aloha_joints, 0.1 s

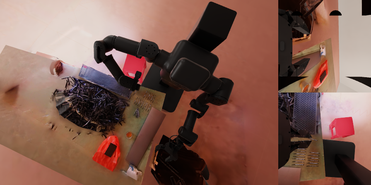R joints -77 -84 117 -137 42 -32 68, 146 -269 134, -10 -4 -99, -12 99 -3, 12. L joints -8 10 0 -103 6 47 -11, 599 212 154, 82 -17 -54, -18 -98 3, 108. Camera 341 -132 1186, -16 -8 -98, -47 88 0
[-0.134, 0.167, -0.001, -1.798, 0.096, 0.821, -0.184, 1.00, -1.351, -1.464, 2.048, -2.388, 0.737, -0.567, 1.181, 0.11]

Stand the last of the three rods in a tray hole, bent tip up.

[-0.134, 0.167, -0.001, -1.798, 0.096, 0.821, -0.184, 1.00, -1.340, -1.280, 2.064, -2.189, 0.553, -0.595, 1.193, 0.11]
